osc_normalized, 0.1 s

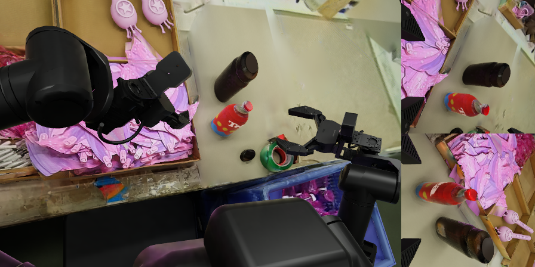R 336 -352 189, 42 60 -68, 82 -57 1, 108. L 379 4 259, 36 -56 -74, -85 -53 -1, 86. Camera 152 196 859, 21 -38 -90, -9 -92 37

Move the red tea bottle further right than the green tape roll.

[-0.012, 0.059, 0.010, -0.008, -0.001, 0.035, -1.00, -0.005, 0.056, 0.002, -0.003, 0.004, -0.007, -0.59]
